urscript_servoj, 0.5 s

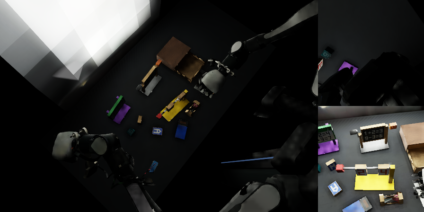R joints -45 -56 57 -77 39 -36, 312 -141 14, -35 6 -93, 14 99 1, 12, tips -48 -90 63, -48 -51 68, -30 -74 2, -42 -74 -12, -52 -71 -29. L joints 8 -43 79 62 56 -4, 520 443 206, 14 -14 -98, 70 71 0, 58, tips 8 -111 80, 9 -28 81, 18 -73 14, 36 -72 6, 55 -70 -2. Camera 239 317 1011, 19 -21 -96, -76 -65 0
servoj([-0.7909, -0.9832, 0.9989, -1.3378, 0.6835, -0.6261]) # right
rq_move(222) # right
set_thumb([-0.048, -0.090, 0.063]) # right
set_index([-0.048, -0.051, 0.068]) # right
set_middle([-0.030, -0.074, 0.002]) # right
set_ring([-0.042, -0.074, -0.012]) # right
set_little([-0.052, -0.071, -0.029]) # right
servoj([0.1407, -0.7503, 1.3834, 1.0751, 0.9770, -0.0676]) # left
rq_move(105) # left
set_thumb([0.008, -0.111, 0.080]) # left
set_index([0.009, -0.028, 0.081]) # left
set_middle([0.018, -0.073, 0.014]) # left
set_ring([0.036, -0.072, 0.006]) # left
set_little([0.055, -0.070, -0.002]) # left

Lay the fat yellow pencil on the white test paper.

servoj([-0.7889, -0.9768, 0.9976, -1.3169, 0.6776, -0.6469]) # right
rq_move(255) # right
set_thumb([-0.048, -0.091, 0.063]) # right
rq_move(89) # left
